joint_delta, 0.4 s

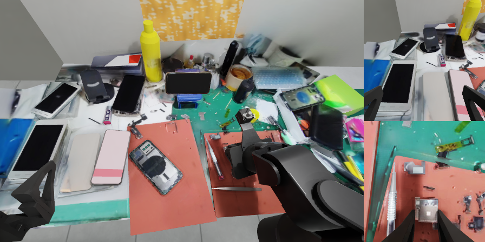R joints -41 34 67 -90 -56 -37 53, 498 -175 34, 46 10 -88, 23 -97 1, 27. L joints -2 -6 3 113 5 1 -42, 441 242 148, 94 2 -35, 2 -100 0, 99. Camera 364 -4 422, 52 -9 -85, -6 -100 7

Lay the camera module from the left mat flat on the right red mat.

R510492501518499507484494
